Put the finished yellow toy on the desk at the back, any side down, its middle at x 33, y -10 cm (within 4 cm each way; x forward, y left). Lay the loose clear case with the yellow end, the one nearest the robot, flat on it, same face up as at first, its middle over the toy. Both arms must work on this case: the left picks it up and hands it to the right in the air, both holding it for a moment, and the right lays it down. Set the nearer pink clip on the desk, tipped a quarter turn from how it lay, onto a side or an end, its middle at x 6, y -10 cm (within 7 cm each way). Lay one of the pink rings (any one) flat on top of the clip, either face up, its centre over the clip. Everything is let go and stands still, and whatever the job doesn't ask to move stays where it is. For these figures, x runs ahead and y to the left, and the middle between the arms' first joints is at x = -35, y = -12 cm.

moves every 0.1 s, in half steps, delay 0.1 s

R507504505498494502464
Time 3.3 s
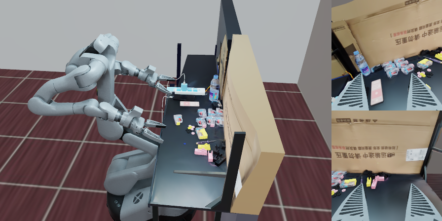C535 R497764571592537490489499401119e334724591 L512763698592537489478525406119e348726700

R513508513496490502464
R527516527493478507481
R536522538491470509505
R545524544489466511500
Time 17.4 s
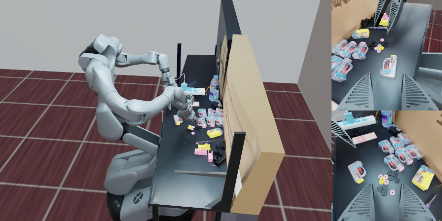C535 R537793637525583550589501455074e460715539 L517795681526578444406508467082e418731764

R490492499500492498500 L507508493503512506500e550450521
R492494501500492498500 L505512493503514506500e555440524
R494494501502494498500 L511512505506512503500
R494494501 L512508501504510504500
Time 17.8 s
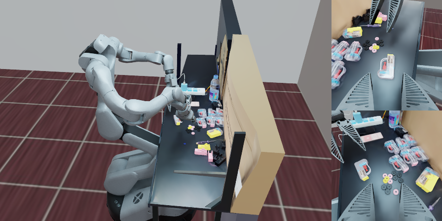C535 R534792638522582552592500461074e459714537 L517798679517580443403504476082e427723767

R494496501500496500500 L508504495502510504500e541464506
R496498500 L508498497500506502500e531460509
R502496500 L511500505502506500500
R504496500 L506506499502508502500
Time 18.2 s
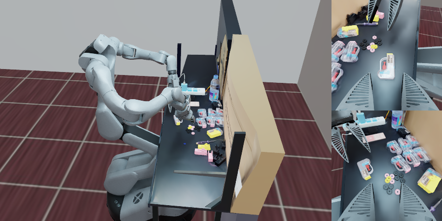C535 R533792638521582553593500463074e458713536 L518800679512582443402501481082e434718768

R504496500 L506506495502508504500
R504496500 L510500499e524478501
L510494503e511478505
L506496503
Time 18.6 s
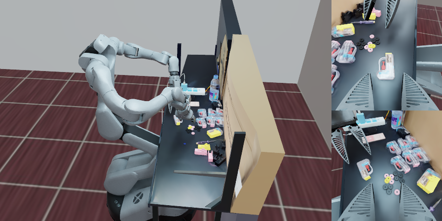C535 R533791638521582553593500463074e458713536 L518801678508582444401499485082e439716767

hold
hold
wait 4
L501512492
L503522486
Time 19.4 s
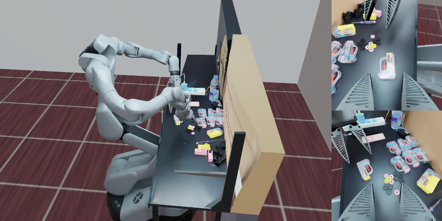C535 R533791638521582553593500463074e459713536 L518801678508582444401500486082e439715767

L508522485
L509514491e512496497
L509512493e512492499
L508510495
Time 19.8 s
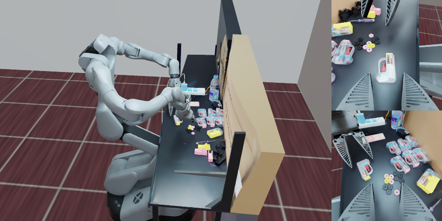C535 R533791638521582553593500463074e459713536 L519805675508582444401499486082e441716766

L505508493
L503506494
L506508495
L506510497
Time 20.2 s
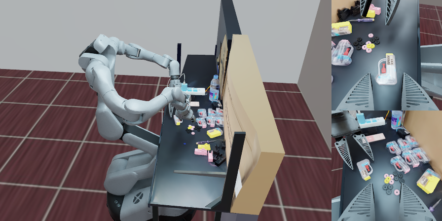C535 R533791638521582553593500463074e459713536 L519807674507582444401499486082e442717766

L506508499
L504506500e506492501
L504504500e506490501
L504498502
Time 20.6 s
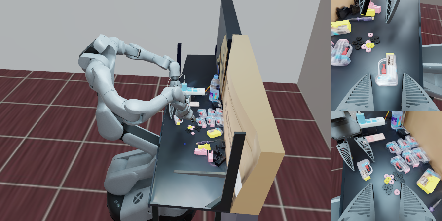C535 R533791638521582553593500463074e459713536 L519809673508582444401499485082e443717766

hold
hold
hold
L500500500500500500460
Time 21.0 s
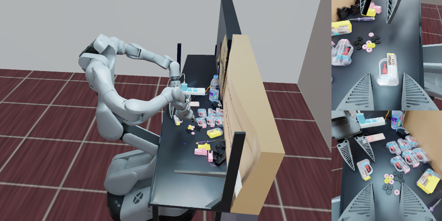C535 R533791638521582553593500463074e459713536 L520808673508582444401500485082e444716766

L500500500500500500460
L500500500500500500460
L500502500500500500460
L500502500500500500460
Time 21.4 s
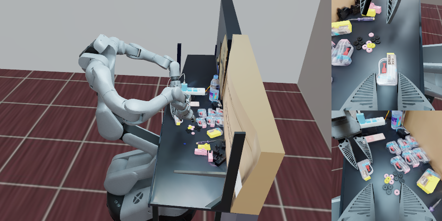C535 R533791638521582553593500463074e459713536 L520808673508582444401500486057e444716766

L500502500500500500460
L500486500
L500472500
L513452493500508500490
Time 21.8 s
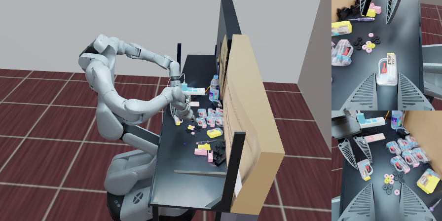C535 R533791638521582553593500463074e459713536 L520807673508582444401500486057e445716765

L525444485500516500490
L554448478500524496490
L571456468499530494490
L562464473499520494490e572480472
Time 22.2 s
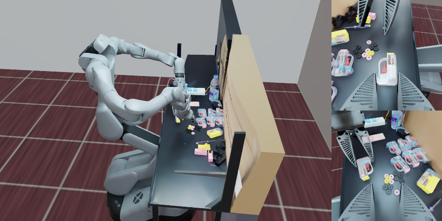C535 R533791638521582553593500463074e459713536 L523801670498583444400497499057e453714763

L563462469497522494490e577474466
L570464473500528496490
L562464475499522494490
L559464468497522494490
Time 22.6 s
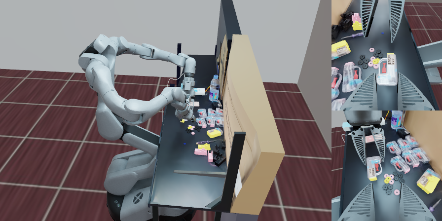C535 R533791638521582553593500463074e459713536 L532797665489583445401498516057e469711754

L553472470500526496490
L564458473497520492490
L553456468497514492490
L529470467500512498490e544454457
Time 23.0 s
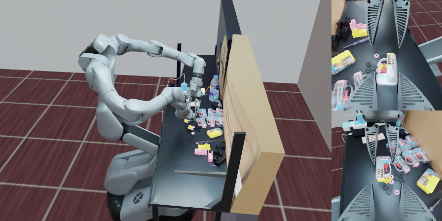C535 R533791638521582553593500463074e459713536 L540794660482583447405499530057e482702745

L521474468500510498490e536462460
L523474471498508496490
L514482478498506496490
L502490482
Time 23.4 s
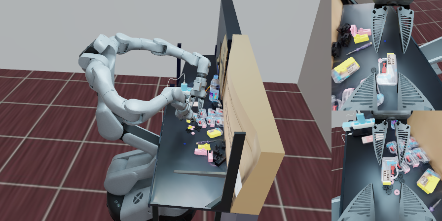C535 R533791638521582553593500463074e459713536 L543791655479583447407500536057e488696738

L497494486e511476489
L495498486e511470487
L507484487
L505484485
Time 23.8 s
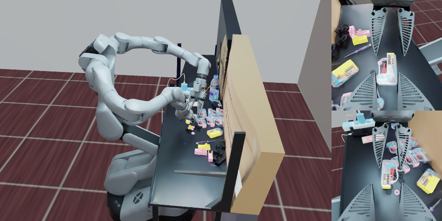C535 R533791638521582553593500463074e459713536 L543791652479583448407499537057e490693736

L497494488500502500490
L497498492e509482487
L497498494e507482489
L510486495
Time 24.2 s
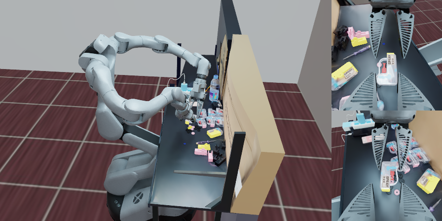C535 R533791638521582553593500463074e459713536 L542791651478583448407499538057e490691735

L506492495
L502496496
L502496496
L500496498
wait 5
R500500500500500500495
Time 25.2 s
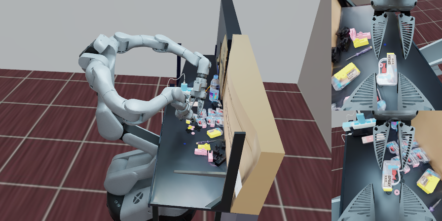C535 R533791638521582553593500463074e459713536 L542790650479583448407500538057e491690735

R500500500500500500495
R500500500500500500493
R500500500500500500493
R500500500500500500493
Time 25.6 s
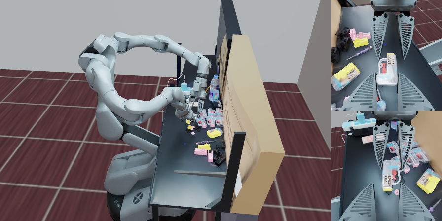C535 R533791638521582553593500463066e459713536 L542790650479583448407500538057e491690735

R500500500500500500493
R500500500500500500493
R500500500500500500493
R500500500500500500493
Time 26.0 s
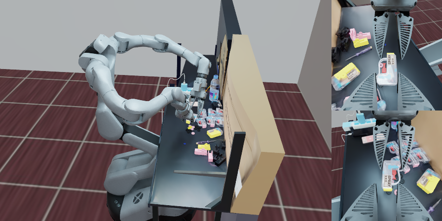C535 R533791638521582553593500463054e459713536 L542790650479583448407500538057e491690735

R500500500500500500493
R500500500500500500493
R500500500500500500493
R500500500500500500493
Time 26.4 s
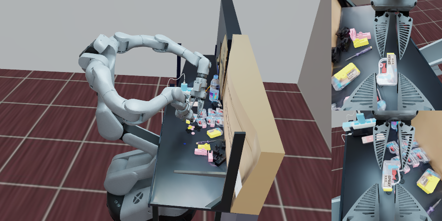C535 R533791638521582553593500463043e459713536 L542790650479583448407500538057e491690735

R500500500500500500493
R500500500500500500493
R500500500500500500493
R500500500500500500493
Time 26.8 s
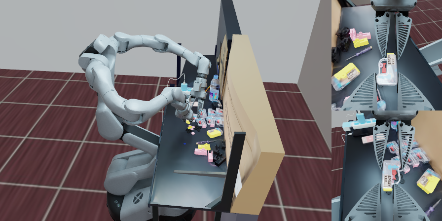C535 R533791638521582553593500463032e459713536 L542790650479583448407500538057e491690735

R500500500500500498493
R500500500500500498493
R500502500500500500495
R500502500500500500507
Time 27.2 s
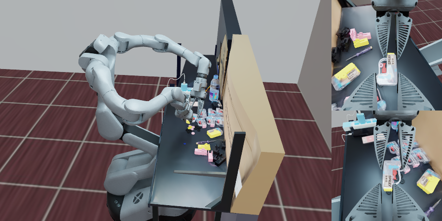C535 R533791638521582553593500463029e458713536 L543790650479583448407500538057e491690735

hold
hold
hold
hold
L500502500500500500530
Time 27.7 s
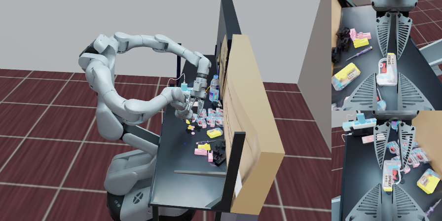C535 R533791638521582553593500463029e458713536 L543790650479583448407500538057e491690735

L500502500500500500530
L500502500500500500527
L500502500500500500505
hold
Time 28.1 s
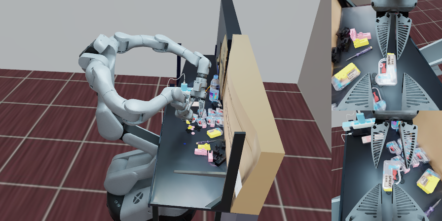C535 R533791638521582553593500463029e458713536 L543790650479583448407500538084e491690735

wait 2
L505488508
L508476515
R508502499500504500500 L511456531
R514502497500510500500 L515444545
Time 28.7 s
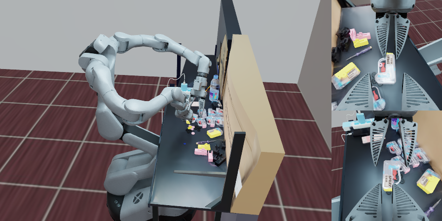C535 R533791638522582553593499463029e458713536 L543787652478583448408499538085e490688736

R512502499500510502500 L514452539e495458509
R519506494500514502500 L509458545e493458513
R533508492500522502500 L512452559
R531510491498524502500 L506458560
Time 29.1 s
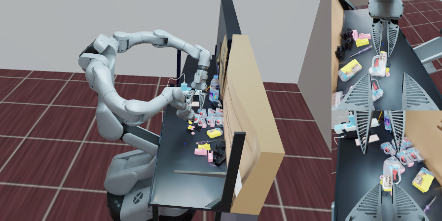C535 R538791637527581551589499454029e459715537 L544779661478582448408500538085e489682739

R531512493498524502500 L496468561e487454513
R535512492500526502500 L501462566
R533512492500524502500 L513454563
R535512492498526502500 L505458564
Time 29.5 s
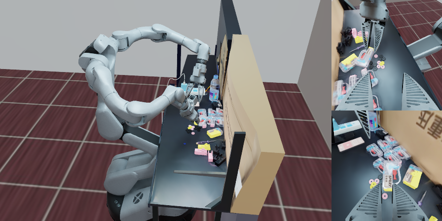C535 R546792636536581546579499439029e461718541 L542774674477582448408499538085e486674742

R540512494498530502500 L503458566
R530512497500524504500 L510458553e497448486
R536514496500526504500 L512462537
R549512491500534502500 L513466527
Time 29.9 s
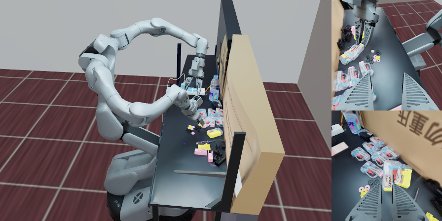C535 R555794634544582537566499425029e463722546 L541769686477582448407498538085e484666742

R530510499500522502500 L504482518e505478485
R525512505502518502500 L505488506
R532512501502522500500 L508490497
R528512501502520500500 L504496500
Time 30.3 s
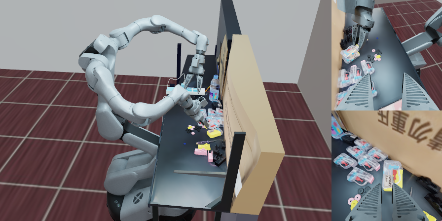C535 R563796632550582529551499414029e465726552 L541767689478582448407500538085e485663740

R515516505502510502500
R509520505500506502500e498520520 Le506492485
R506520503e496520519 Le508490481
R500522502500502502500 L506492497
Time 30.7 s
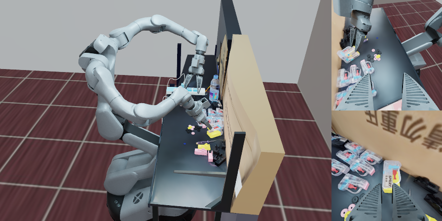C535 R567799632552582525544499410029e465729556 L541767689478582448407499538085e485662739

R498516500
R500510502
R500510504 L498504504
R500512504
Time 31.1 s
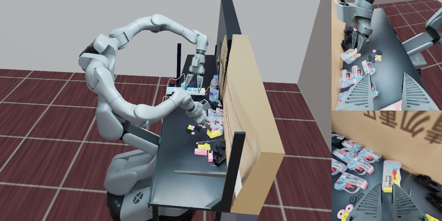C535 R567801632552582524543499410029e465730557 L542766688479583448407500538085e485661738

R496512504 Le508492481
R498508504 Le508492481
R498506504 L506492495
R498504504
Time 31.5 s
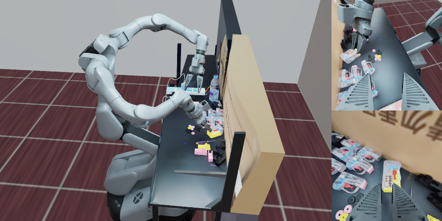C535 R567803632552582524543499410029e465731558 L542766688479583448408500538085e486660736

R498502504 L498504504
R498502502 L498504504
hold
hold
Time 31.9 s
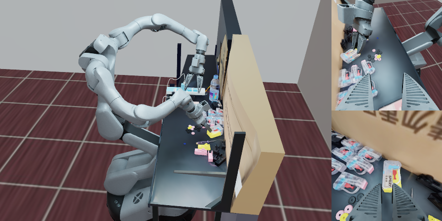C535 R567803632552582525544500410029e465731558 L542766689478583448407500538085e486660736

hold
hold
R500500500500502500522
R500500500500502500522
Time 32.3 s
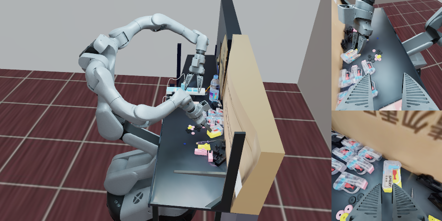C535 R567803632552582525543500410032e465731558 L542766689479583448407500538085e486660736

R498500502500500500514
hold
hold
hold
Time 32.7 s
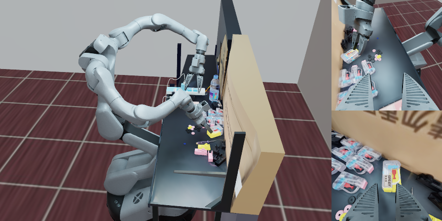C535 R567804632552582524543500410049e464731558 L542766689479583448407500538085e486660736

hold
R492486497
R485474492
R471466473500506496500
R460464460499510490500
R454482446502516484500
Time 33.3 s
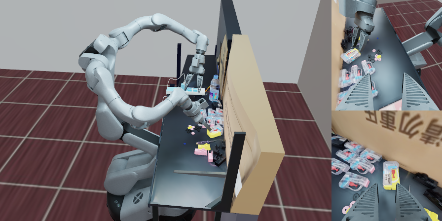C535 R563797630554581524541499409049e461732553 L542766689479583448407500538085e486660736

R455500438504522477500
R455516430503526476500
R453518433503526476500
R453518431503526476500
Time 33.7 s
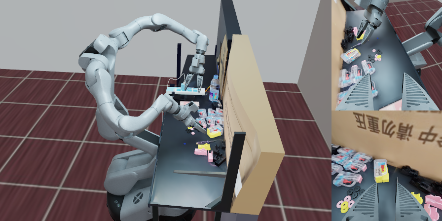C535 R556795619570569516526496404049e443738542 L542766689479583448407500538085e486660736

R451518433503528476500e385534480
R449520435503528476500e387534492
R443526440506526477500
R448524441506524479500
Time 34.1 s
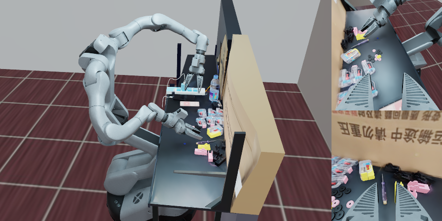C535 R549795606585553503507495400049e423744538 L542766689479583448407500538085e486660736

R454522446504522481500
R466518461503516486500e428526524
R473516469503514490500e435530529
R468522479503512492500
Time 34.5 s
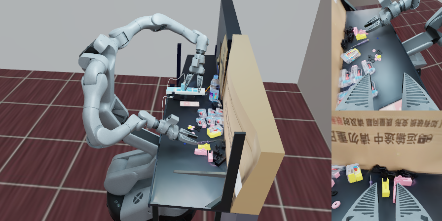C535 R544796596591540492492497400049e408747540 L542766689479583448407500538085e486660736

R474516481501510492500
R484510480501508494500
R488508483501506494500e455520531
R491504487500506496500e452524537
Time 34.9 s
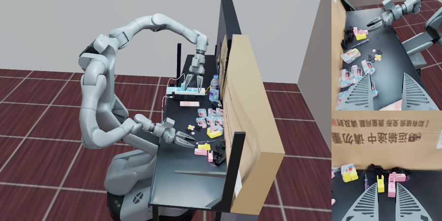C535 R540797591593534486486500401049e401750543 L542766689479583448407500538085e486660736

R477524496500504502500
R484516498500502498500
R493504491500504496500e467512528
R493504493502504496500e462516536
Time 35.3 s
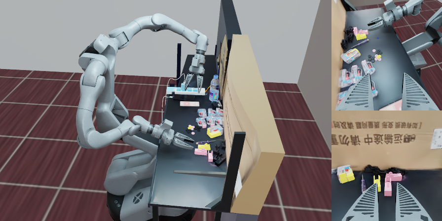C535 R539798589593532483482500402049e395753548 L542766689479583448407500538085e486660736

R486514497
R490512501
Re489504511
Re491504511
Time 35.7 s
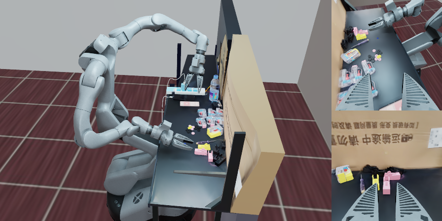C535 R537799588593531482481501402049e390754552 L542766689479583448407500538085e486660736

R496506502
R498504502
hold
hold
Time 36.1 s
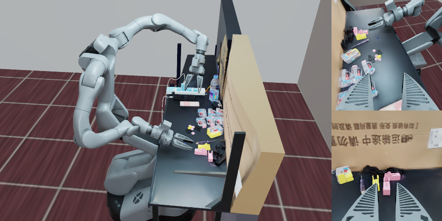C535 R537799589593531482481502402049e389755553 L542766689479583448407500538085e486660736

hold
hold
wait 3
R512514497500500500486
R523526494500500500486
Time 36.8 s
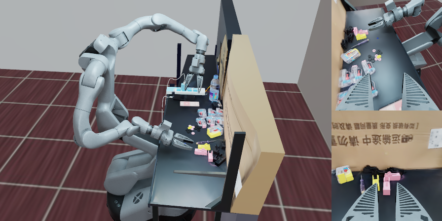C535 R537800589593532482481501402046e389755554 L542766689479583448407500538085e486660736

R522514496500500498493e496518535
R520510500e490518541
R512526501
R514526499
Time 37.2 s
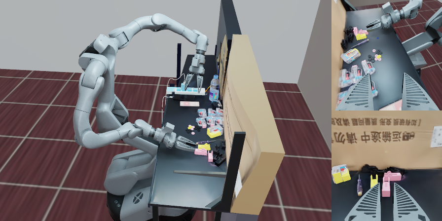C535 R542803588594531482481500402034e389758559 L542766689479583448407500538085e486660736

R518512496
R516504498e499512528
R510500501e493510531
R502512504
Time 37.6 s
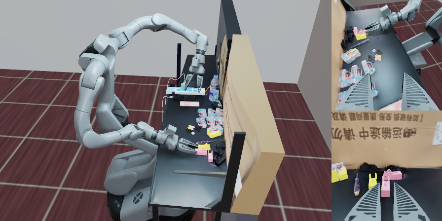C535 R545805587594530482482500402034e390759562 L542766689479583448407500538085e486660736

R504512504
R508506499
R510502499
R508500501e498506518
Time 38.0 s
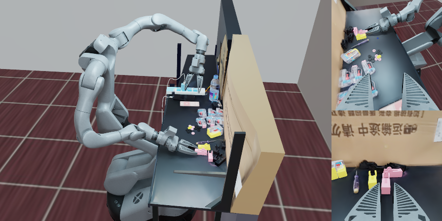C535 R545809587593532482481500402034e390760565 L542766689479583448407500538085e486660736

R508496501e496506521
R500504502
R498504502
hold
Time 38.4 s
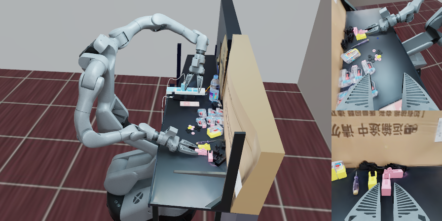C535 R546808587593531482481501402034e389761567 L542766689479583448407500538085e486660736

hold
hold
R500500500500500500466
R500500500500500500466
R500500500500500500477
